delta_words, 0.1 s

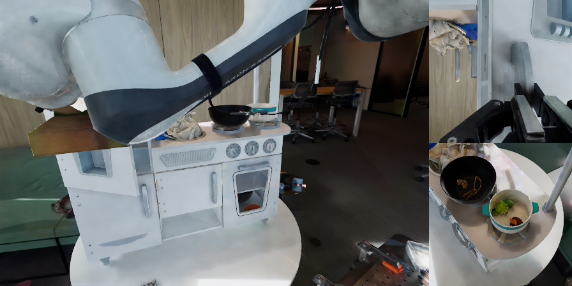R -255 67 479, -21 33 92, -97 1 -22, 16. Camera 453, -1 31 95, 100 3 0

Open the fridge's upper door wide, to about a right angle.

R left 1 away 1 tipnear 1 cw 1 close 12
